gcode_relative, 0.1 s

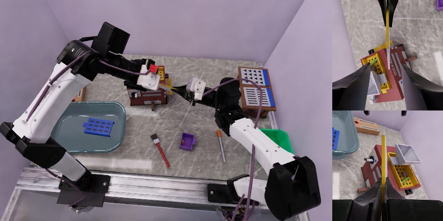R 310 -41 284, 25 97 0, 84 -22 50, 4. L 296 41 346, 20 -75 -64, -83 22 -52, 42. Camera -104 -37 849, 49 3 -87, 7 -100 1

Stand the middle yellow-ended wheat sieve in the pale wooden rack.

T1 G91 G1 X0.0 Y0.0 Z0.0 A0.0 B0.0 C0.0 S0.0
T2 G91 G1 X3.9 Y-6.9 Z-2.8 A-0.5 B-0.8 C0.4 S42.4
